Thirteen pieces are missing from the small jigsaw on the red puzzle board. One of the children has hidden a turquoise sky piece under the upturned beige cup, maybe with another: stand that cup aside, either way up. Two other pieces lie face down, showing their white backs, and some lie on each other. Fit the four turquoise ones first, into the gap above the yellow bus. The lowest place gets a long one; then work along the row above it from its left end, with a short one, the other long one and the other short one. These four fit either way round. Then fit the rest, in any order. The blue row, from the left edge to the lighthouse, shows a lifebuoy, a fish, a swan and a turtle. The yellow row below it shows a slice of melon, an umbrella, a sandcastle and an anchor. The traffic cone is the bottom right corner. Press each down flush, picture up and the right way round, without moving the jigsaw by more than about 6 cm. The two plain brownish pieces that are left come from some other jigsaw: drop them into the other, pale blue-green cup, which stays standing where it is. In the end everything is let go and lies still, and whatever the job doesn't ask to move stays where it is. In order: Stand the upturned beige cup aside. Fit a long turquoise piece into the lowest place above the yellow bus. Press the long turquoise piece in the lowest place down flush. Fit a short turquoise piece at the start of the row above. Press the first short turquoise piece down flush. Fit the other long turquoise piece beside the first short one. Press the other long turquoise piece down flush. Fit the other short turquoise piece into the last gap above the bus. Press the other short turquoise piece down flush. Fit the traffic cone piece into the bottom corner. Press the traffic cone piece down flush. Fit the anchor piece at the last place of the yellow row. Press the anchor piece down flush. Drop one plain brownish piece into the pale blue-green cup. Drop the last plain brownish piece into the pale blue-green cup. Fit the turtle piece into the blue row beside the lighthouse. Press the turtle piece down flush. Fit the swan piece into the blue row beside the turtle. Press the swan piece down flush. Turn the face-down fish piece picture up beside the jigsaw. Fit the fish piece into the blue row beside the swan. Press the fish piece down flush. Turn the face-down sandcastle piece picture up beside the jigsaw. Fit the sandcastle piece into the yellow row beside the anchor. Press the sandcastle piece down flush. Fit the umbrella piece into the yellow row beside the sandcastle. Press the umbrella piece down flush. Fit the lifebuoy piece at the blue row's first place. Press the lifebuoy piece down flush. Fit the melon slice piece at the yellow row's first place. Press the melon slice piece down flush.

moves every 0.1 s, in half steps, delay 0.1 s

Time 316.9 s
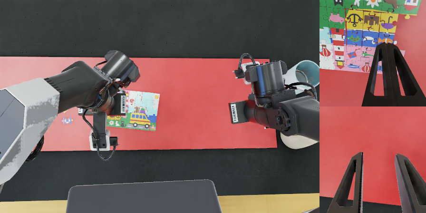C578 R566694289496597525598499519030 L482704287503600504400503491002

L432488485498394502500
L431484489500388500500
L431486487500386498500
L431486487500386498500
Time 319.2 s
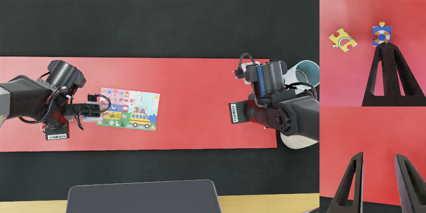C578 R566694289496597525598499519030 L457708280500600500510500401002

L499508506500500500519
L499516506500500500510
L500520502
L500518500
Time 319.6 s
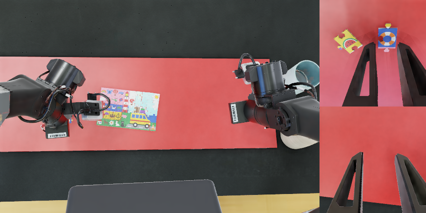C578 R566694289496597525598499519030 L457709282501600501511501401020

L499514496
L498508498
L498506498
L498506498
L498506498
L498506498
L498506498
L498506498
L498506498
L498506498
L498506498
L498506498
L498506498
L498506498
L498506498498500502495
L498506498498500502495
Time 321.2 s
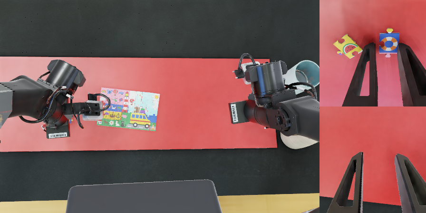C578 R566694289496597525598499519030 L457710281501600501510501401019

L500506500500500500495
L500506500500500500495
L500506500500500500495
L500506502500500502495
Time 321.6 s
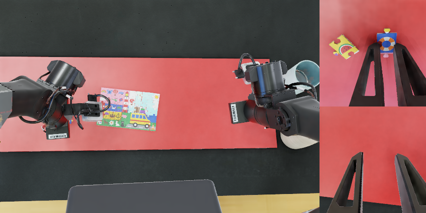C578 R566694289496597525598499519030 L457710281501600500510500401014

L499506504500500502495
L499506504
L500502502500500502508
L500498502
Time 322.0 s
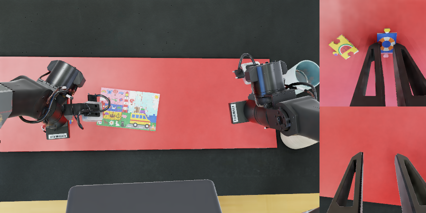C578 R566694289496597525598499519030 L457710281501600500510500401013

L500494502
L500490502
L501488504
L501486504
